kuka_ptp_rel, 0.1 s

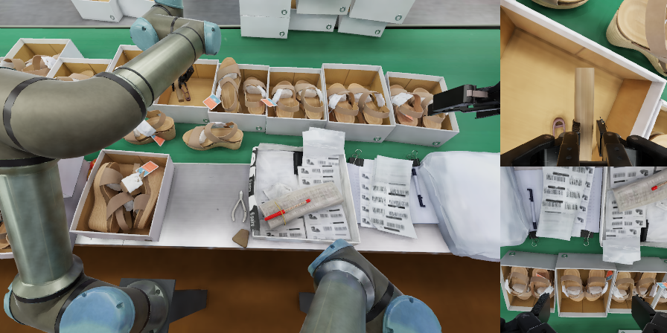R joints 44 -126 110 -95 -71 -40, 373 -376 406, 46 0 -89, 2 100 1, 87. L joints 76 -49 64 -98 -80 -34, 744 307 101, -8 21 -97, -34 91 22, 20. Camera 68 -3 757, 46 2 -89, 3 -100 -1

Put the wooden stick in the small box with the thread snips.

L: PTP_REL {A1 -0.01, A2 0.76, A3 1.38, A4 -2.11, A5 0.00, A6 -0.01}
L: GRIP(0.0)
